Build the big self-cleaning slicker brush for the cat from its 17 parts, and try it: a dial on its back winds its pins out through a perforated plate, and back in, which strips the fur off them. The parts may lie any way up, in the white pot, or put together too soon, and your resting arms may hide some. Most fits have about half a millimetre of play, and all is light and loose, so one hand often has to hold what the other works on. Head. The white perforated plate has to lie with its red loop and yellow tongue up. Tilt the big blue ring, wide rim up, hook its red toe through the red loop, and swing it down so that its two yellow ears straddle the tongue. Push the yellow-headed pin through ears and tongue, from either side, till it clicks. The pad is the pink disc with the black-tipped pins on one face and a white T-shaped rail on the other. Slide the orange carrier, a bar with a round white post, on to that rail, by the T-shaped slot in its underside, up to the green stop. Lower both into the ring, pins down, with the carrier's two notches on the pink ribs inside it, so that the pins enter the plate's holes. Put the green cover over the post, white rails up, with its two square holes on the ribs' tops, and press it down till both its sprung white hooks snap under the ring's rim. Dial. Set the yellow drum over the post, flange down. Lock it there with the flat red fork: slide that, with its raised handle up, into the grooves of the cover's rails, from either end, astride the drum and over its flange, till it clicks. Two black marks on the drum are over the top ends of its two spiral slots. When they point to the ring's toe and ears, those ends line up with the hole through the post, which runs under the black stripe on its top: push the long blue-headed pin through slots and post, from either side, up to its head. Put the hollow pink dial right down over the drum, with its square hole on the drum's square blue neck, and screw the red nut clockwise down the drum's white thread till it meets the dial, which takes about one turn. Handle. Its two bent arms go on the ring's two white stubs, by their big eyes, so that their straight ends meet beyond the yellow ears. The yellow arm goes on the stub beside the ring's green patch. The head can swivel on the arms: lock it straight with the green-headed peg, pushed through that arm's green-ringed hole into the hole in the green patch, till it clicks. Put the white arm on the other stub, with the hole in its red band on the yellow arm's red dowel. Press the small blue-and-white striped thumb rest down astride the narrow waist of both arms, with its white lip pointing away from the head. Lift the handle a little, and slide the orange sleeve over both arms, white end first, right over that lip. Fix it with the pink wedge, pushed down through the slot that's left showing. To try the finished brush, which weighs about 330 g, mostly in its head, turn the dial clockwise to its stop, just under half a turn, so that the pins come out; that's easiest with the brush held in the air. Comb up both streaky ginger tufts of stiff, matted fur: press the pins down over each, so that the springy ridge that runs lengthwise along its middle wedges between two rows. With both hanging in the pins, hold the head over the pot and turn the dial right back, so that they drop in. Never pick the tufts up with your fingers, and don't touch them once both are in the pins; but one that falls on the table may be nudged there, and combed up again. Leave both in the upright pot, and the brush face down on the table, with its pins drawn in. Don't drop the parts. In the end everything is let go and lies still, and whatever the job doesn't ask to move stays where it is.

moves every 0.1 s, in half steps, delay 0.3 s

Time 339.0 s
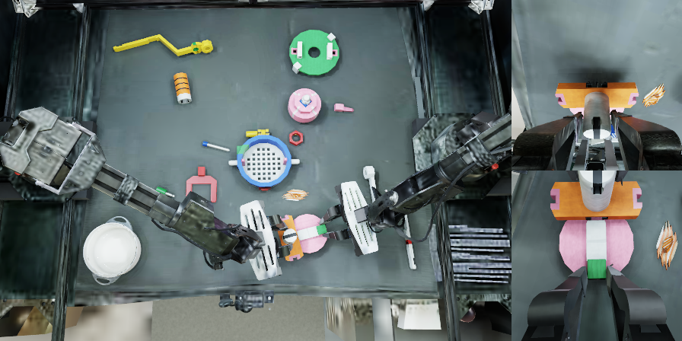C576 R541742274453588488476500597019 L522734269550586513527499404029

R511522505505498493490 L496518499
R513522506505500493490 L496516499
R513522506503500492490 L496520499
R513524506503500492490 L496518499
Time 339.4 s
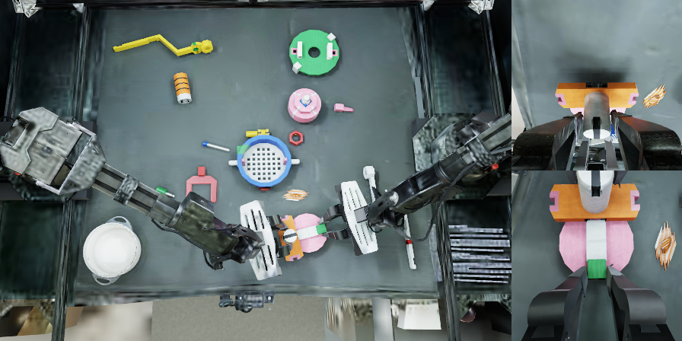C576 R541742274453588488475500597019 L522734269550586513527499404029

R511522505503500495490 L496516499
R511522505503500495490 L496516499
R511522505505500493490 L496516499
R513524506505500493490 L496516499
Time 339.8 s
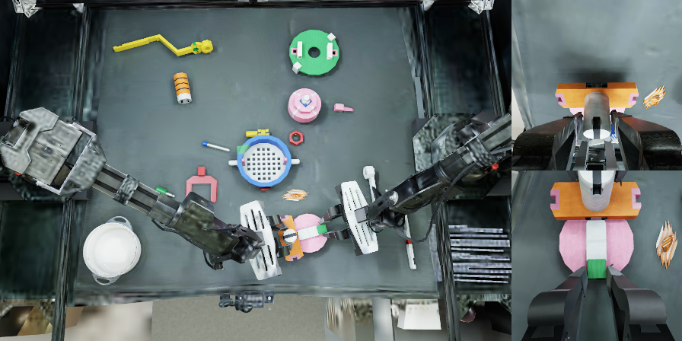C576 R541742274453588488476500597019 L522734269550586513527499404029

R511522505505498493490 L496516499
R511522505505498493490 L496516499
R513524506503500492490 L496516499
R511522505502500494490 L496516499
